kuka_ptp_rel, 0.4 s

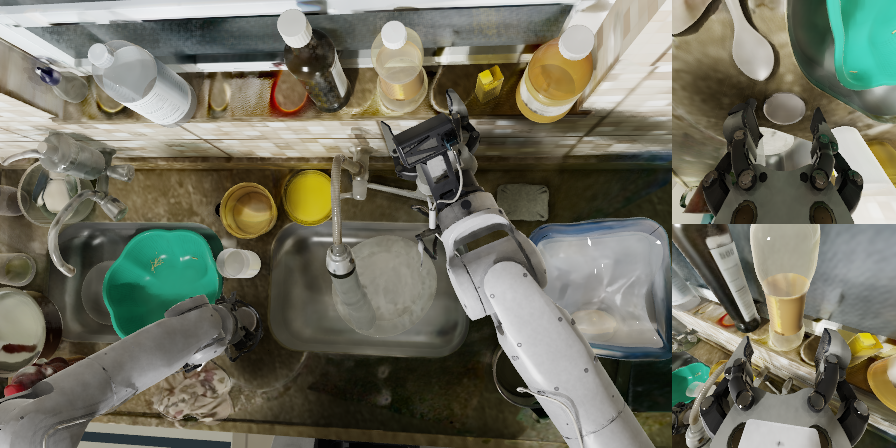R joints 44 -49 -24 -80 24 9 17, 676 -159 462, 89 41 -20, 42 -91 0, 89. L joints -43 -67 67 -109 160 5 33, 361 210 11, 0 -1 -100, 86 50 -1, 69. Camera 450 -194 1290, 9 16 -98, 3 -99 -16

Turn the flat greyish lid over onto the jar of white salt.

R: PTP_REL {A1 2.42, A2 5.98, A3 0.98, A4 -7.33, A5 -1.60, A6 2.11, A7 2.05}
R: GRIP(89.2)
L: PTP_REL {A1 -0.76, A2 -2.74, A3 2.16, A4 0.19, A5 -1.81, A6 0.82, A7 -2.62}
L: GRIP(70.4)
